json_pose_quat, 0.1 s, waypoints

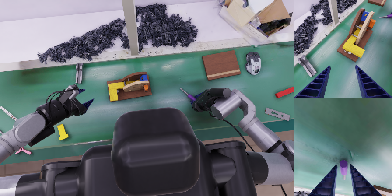R 276 -269 15, 23 19 -95, -64 77 0, 31. L 326 222 150, 47 -62 -62, -80 -60 0, 58. Camera 82 -11 1159, 20 -2 -98, -11 -99 0
{"right": {"position": [0.276, -0.269, 0.015], "rotation": [0.142, -0.335, 0.930, 0.053], "gripper": 0.031}, "left": {"position": [0.326, 0.222, 0.150], "rotation": [0.192, 0.806, -0.403, 0.389], "gripper": 0.058}}

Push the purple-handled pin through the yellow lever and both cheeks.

{"right": {"position": [0.278, -0.267, 0.016], "rotation": [0.147, -0.336, 0.929, 0.050], "gripper": 0.000}, "left": {"position": [0.325, 0.222, 0.150], "rotation": [0.189, 0.805, -0.404, 0.391]}}
